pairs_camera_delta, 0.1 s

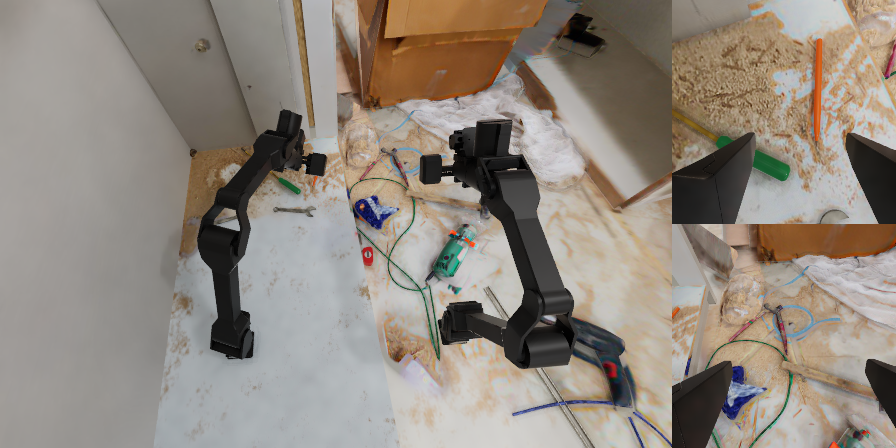R 274 -151 726, -5 -38 92, 100 -9 2, 86. L -111 -182 933, 13 -4 99, 98 19 -12, 57. Camera 951, -2 -46 -89

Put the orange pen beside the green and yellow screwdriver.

R: grip=+1 | L: position x=+28 y=+6 z=+32 rotation rx=-2.5 ry=+0.5 rz=+2.6 grip=-5
